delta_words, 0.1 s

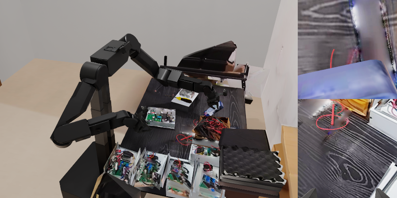R -7 1005 1195, 72 62 30, 39 0 -92, 49. L 463 1109 1521, 48 86 -15, -30 0 -95, 54. Base. Camera 1244, 0 56 83, 100 0 0

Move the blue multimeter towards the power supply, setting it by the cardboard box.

R open 1 L up 2 near 1 tipaway 0 close 41 B500500500
